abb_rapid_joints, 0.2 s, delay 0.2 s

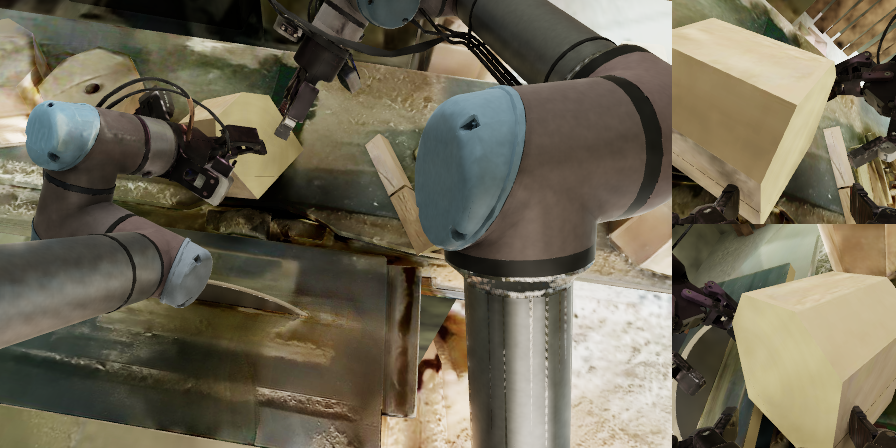R joints 96 -44 60 -80 -54 97, 637 11 122, -43 54 -72, 86 1 -51, 88. L joints 58 -69 123 -187 -107 135, 564 70 130, 39 -58 -71, -1 -78 63, 88. Camera 77 -4 760, 49 -9 -87, -10 -99 5
T_ROB_R: MoveAbsJ [96.3,-44.1,60.5,-79.7,-54.0,97.0], vmax, fine, tool0;
T_ROB_R: g_MoveTo 87.6;
T_ROB_L: MoveAbsJ [58.5,-68.8,123.0,-186.5,-106.7,134.8], vmax, fine, tool0;
T_ROB_L: g_MoveTo 87.6;

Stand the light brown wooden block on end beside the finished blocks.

T_ROB_R: MoveAbsJ [98.2,-39.8,52.7,-76.7,-53.0,98.7], vmax, fine, tool0;
T_ROB_L: MoveAbsJ [62.6,-67.9,120.4,-184.1,-109.4,138.1], vmax, fine, tool0;
T_ROB_L: g_MoveTo 87.4;
